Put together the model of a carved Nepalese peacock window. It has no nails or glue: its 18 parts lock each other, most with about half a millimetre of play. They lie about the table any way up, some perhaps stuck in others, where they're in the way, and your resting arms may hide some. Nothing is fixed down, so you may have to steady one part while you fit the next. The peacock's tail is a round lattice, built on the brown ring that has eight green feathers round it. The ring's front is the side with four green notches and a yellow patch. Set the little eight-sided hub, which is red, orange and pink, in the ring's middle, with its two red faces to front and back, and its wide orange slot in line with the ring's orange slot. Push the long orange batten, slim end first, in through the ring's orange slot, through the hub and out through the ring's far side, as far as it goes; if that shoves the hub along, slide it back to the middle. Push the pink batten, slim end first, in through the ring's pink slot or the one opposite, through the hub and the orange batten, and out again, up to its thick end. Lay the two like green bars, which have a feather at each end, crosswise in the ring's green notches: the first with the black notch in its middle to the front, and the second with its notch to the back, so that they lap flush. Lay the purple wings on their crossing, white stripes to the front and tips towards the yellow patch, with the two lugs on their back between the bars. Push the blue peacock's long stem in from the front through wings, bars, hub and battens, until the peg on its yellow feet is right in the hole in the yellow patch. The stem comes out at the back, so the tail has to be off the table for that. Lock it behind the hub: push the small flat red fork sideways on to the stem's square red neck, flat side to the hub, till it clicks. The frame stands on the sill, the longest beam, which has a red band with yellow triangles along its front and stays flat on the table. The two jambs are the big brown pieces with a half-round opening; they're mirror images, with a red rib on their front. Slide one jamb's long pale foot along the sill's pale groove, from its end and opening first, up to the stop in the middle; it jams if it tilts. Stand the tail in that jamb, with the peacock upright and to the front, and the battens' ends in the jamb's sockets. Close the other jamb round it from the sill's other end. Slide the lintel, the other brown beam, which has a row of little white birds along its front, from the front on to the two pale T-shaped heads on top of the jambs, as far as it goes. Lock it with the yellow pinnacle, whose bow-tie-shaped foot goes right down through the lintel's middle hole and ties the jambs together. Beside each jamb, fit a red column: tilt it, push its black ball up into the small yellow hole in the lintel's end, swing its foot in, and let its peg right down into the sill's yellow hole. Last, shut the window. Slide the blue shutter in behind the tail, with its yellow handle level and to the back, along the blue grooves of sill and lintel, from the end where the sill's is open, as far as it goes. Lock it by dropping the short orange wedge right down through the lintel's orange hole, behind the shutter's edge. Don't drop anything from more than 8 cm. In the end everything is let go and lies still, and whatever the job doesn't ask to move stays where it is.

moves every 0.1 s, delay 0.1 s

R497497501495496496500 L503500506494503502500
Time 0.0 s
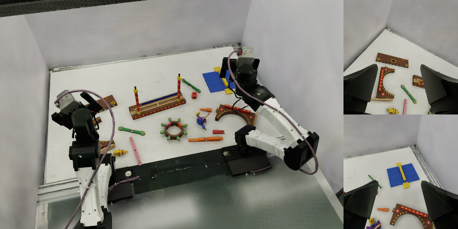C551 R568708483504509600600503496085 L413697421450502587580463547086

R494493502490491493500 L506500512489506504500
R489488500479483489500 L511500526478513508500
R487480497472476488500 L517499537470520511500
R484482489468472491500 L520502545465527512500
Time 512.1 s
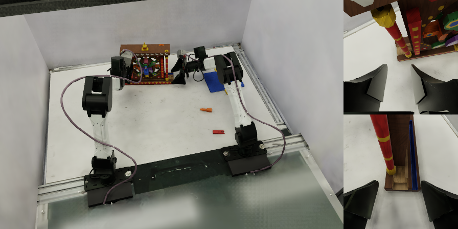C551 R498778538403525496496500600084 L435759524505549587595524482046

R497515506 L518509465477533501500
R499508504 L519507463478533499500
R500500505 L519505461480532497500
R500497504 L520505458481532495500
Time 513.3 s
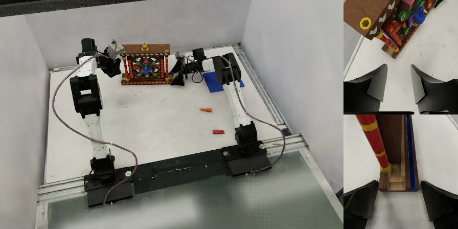C551 R497782540404526498498501600084 L434738513565552556557517419046

L532498454487517482500
L530506461486512485500
L525507467486509488500
L522508470486507490500
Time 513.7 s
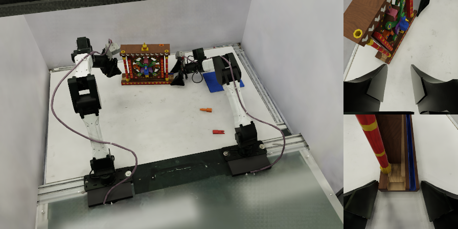C551 R497782540404526498498501600084 L436735509573547550549514414046

L521508471486506490500
L520508472486505491500
L518508475487505491500
L516508477488504493500
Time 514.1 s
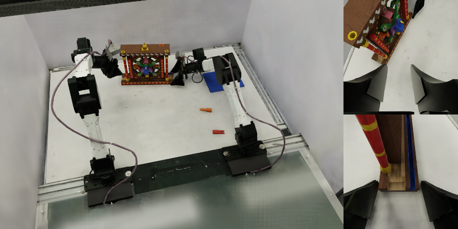C551 R497782540404526498498501600084 L438735507576546547547510413046

L512508481489503495500
L508509485491501497500
L505508489493500498500
L504507493495500499500
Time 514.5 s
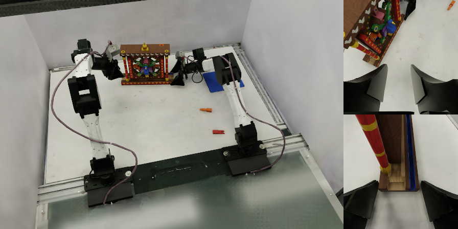C551 R497782540404526498498501600084 L440736503579545542546503411046

L503504496497500500500
hold
hold
L499500501
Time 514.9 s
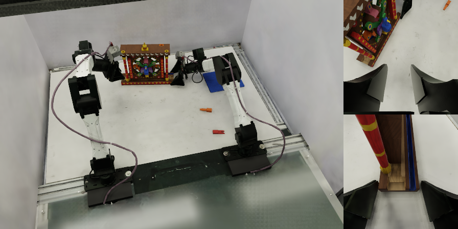C551 R497782540404526498498501600084 L441737502580546540545499411046

L498499501
L498500501
L498500501
L498500501
L498500501
L498500501
L498500501
R500500499500500501460 L498500501
R500500499500500501460 L499500501
R500500499500500500460 L499499501
